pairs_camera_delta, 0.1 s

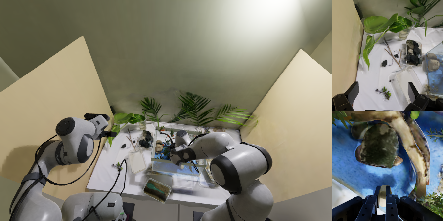R 115 423 1076, 5 80 60, 82 -37 43, 13. L -358 149 830, 2 26 97, 100 5 -4, 88. Camera 1109, 3 -68 -73

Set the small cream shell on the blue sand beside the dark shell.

R: position x=+1 y=-1 z=-2 rotation rx=-0.3 ry=+0.2 rz=-0.2 grip=+18 | L: position x=-1 y=+11 z=+32 rotation rx=-3.7 ry=+0.2 rz=+3.0 grip=-11
